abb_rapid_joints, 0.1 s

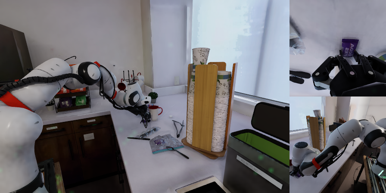R joints 36 58 -15 -76 8 153 24, 751 321 14, 34 2 -94, 2 100 3, 39. Camera 130 -562 511, 55 79 -27, 81 -58 -5
MoveAbsJ [35.8,57.7,-15.1,-76.1,7.8,153.0,24.0], vmax, fine, tool0;
g_MoveTo 39.3;

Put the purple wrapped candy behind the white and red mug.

MoveAbsJ [36.9,58.4,-16.9,-74.4,7.0,150.7,25.9], vmax, fine, tool0;
g_MoveTo 56.2;
